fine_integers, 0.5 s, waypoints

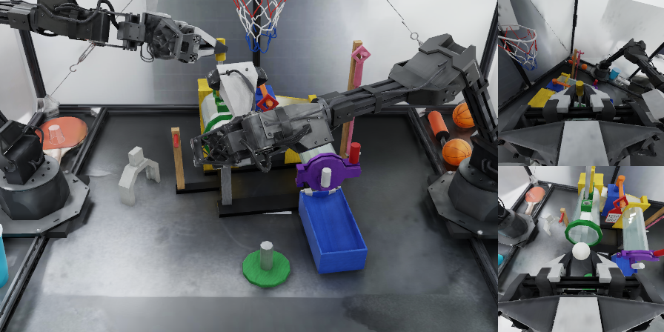R -83 49 217, 73 22 -65, 29 -96 0, 38. L 45 73 356, 38 -87 -32, -88 -44 18, 16. Camera -830 7 729, 81 1 -59, 1 -100 0
-8318,4855,21713,-27187,-3973,-12572,3792,4453,7276,35562,18454,-9764,11708,1641

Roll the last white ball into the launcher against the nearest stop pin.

-8306,4911,22229,-27073,-3874,-12575,3103,4414,7284,35808,18480,-9687,11696,0
